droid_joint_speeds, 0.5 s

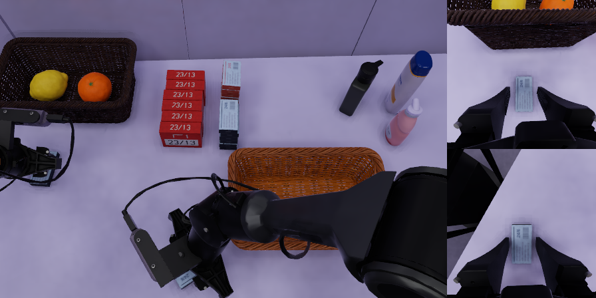R joints 59 118 -61 21 31 -84, 148 37 20, -14 23 -96, 83 55 0, 51. L joints 14 106 -40 93 -11 -78, 355 352 45, 46 -3 -89, -9 -100 -1, 54. Camera 32 -19 685, 47 -1 -88, -1 -100 0

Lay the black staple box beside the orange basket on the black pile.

[0.01, 0.00, 0.01, -0.01, -0.02, 0.02, 0.58, 0.00, 0.00, 0.00, 0.00, 0.00, 0.00, 0.45]
